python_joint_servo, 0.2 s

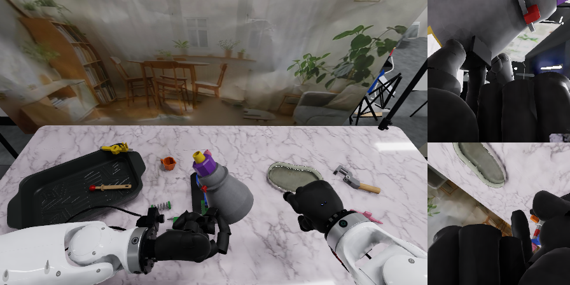R joints -78 -4 33 -137 -56 36 9, 354 -216 185, 17 14 -98, -98 -11 -18, 19, tips -14 -134 185, 0 -163 192, -24 -135 99, -2 -129 88, 10 -129 84. L joints 40 -33 9 -111 124 33 26, 315 -19 214, 65 -56 -52, -25 -80 55, 14, tips -6 142 195, 2 159 183, -23 135 90, -9 132 79, 7 126 76. Camera 96 -11 705, 68 0 -73, 0 -100 1
right.servo_j([-1.366, -0.068, 0.579, -2.398, -0.972, 0.623, 0.155])
right.gripper.move(0.019)
right.move_thumb(-0.014, -0.134, 0.185)
right.move_index(0.000, -0.163, 0.192)
right.move_middle(-0.024, -0.135, 0.099)
right.move_ring(-0.002, -0.129, 0.088)
right.move_little(0.010, -0.129, 0.084)
left.servo_j([0.692, -0.582, 0.164, -1.942, 2.161, 0.574, 0.462])
left.gripper.move(0.014)
left.move_thumb(-0.006, 0.142, 0.195)
left.move_index(0.002, 0.159, 0.183)
left.move_middle(-0.023, 0.135, 0.090)
left.move_ring(-0.009, 0.132, 0.079)
left.move_little(0.007, 0.126, 0.076)

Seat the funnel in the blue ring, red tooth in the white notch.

right.servo_j([-1.355, -0.082, 0.592, -2.345, -0.957, 0.525, -0.015])
right.gripper.move(0.018)
left.servo_j([0.718, -0.529, 0.151, -1.914, 1.970, 0.682, 0.590])
left.gripper.move(0.000)
left.move_thumb(-0.006, 0.143, 0.195)
